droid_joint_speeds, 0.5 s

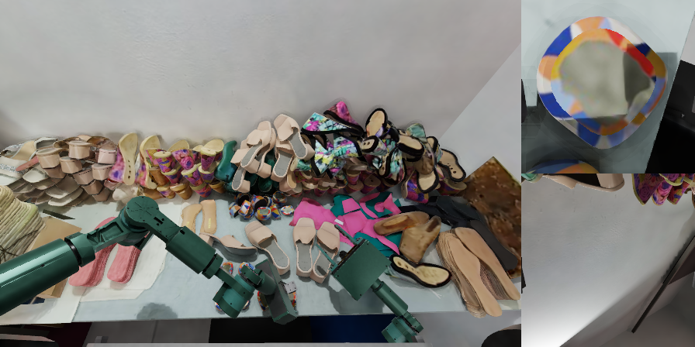R joints -124 93 97 -83 142 62 12, 337 -218 184, 72 67 18, -60 74 -31, 80. L joints 27 105 33 -76 -52 42 -61, 192 -86 39, -1 -36 -93, -93 -33 14, 79. Torso joints 19. Base. Camera 60 -1 836, 64 0 -77, 0 -100 0

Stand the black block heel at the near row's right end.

[0.00, 0.00, 0.00, 0.00, 0.00, 0.00, 0.00, 0.00, -0.04, -0.06, -0.16, -0.18, 0.04, 0.18, 0.00, 0.02, 0.000, 0.000, 0.000, 0.000]
